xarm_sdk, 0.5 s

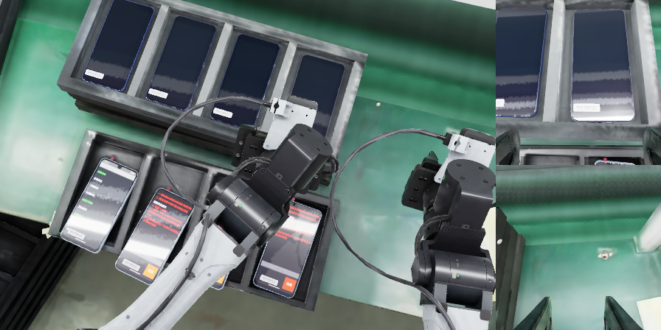R 307 -331 254, 70 -30 -65, -40 -92 0, 35. L 371 -104 240, 64 -23 -73, -37 -93 -3, 83. Camera 115 -22 1134, 24 -3 -97, -11 -99 0
right.set_servo_cartesian([307.2, -331.4, 253.8, -179.7, -49.6, -23.5])
right.set_gripper_position(305)
left.set_servo_cartesian([370.9, -104.4, 240.0, -178.0, -42.7, -22.8])
left.set_gripper_position(720)

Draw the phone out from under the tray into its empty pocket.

right.set_servo_cartesian([307.2, -331.4, 253.9, -179.8, -49.6, -23.6])
right.set_gripper_position(312)
left.set_servo_cartesian([355.4, -98.0, 264.2, -178.5, -44.7, -24.1])
